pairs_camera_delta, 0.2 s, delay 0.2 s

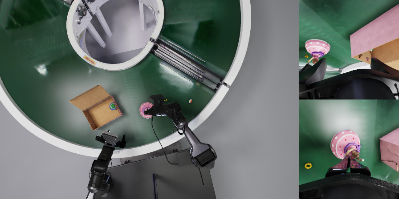R 17 62 1093, -42 7 90, -89 13 -43, 0. L -185 195 1025, 13 -60 79, -97 -26 -4, 80. Camera 1189, 1 -4 -100

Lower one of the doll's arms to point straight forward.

R: position x=+2 y=+6 z=+11 rotation rx=-2.5 ry=+0.4 rz=+0.6 | L: position x=+0 y=+0 z=+0 grip=-1
